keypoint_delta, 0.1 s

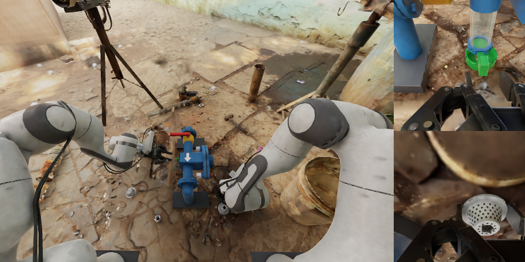R 149 910 211, -24 94 -24, 70 0 -71, 61. L -172 830 487, 85 52 5, 5 2 -100, 42. Camera 919, 0 76 64, 100 1 0

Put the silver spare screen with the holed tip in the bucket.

R500500500528500472472500529 L497496498500498492501501501
